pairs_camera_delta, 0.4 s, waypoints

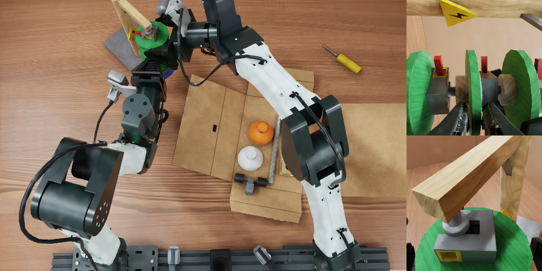R -111 -227 806, -92 -6 38, 22 -89 39, 94. L -118 -181 826, 6 -94 33, -5 -34 -94, 9. Camera 890, -5 -32 -95

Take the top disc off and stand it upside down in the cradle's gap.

R: position x=-4 y=-4 z=-4 rotation rx=+1.0 ry=-0.4 rz=+0.9 grip=+1 | L: position x=+0 y=+0 z=+0 rotation rx=-0.1 ry=+0.0 rz=+0.0 grip=-9
